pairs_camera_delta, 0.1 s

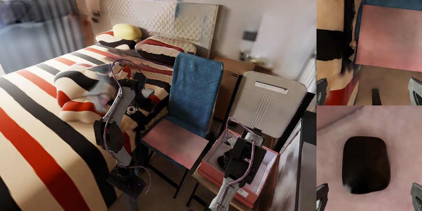R 417 297 939, -13 57 81, 92 -24 31, 90. L -72 15 958, 24 44 87, 87 31 -39, 90. Camera 911, 0 -80 -60

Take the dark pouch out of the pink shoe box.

R: position x=-5 y=+2 z=+1 rotation rx=-0.1 ry=-1.6 rz=+0.4
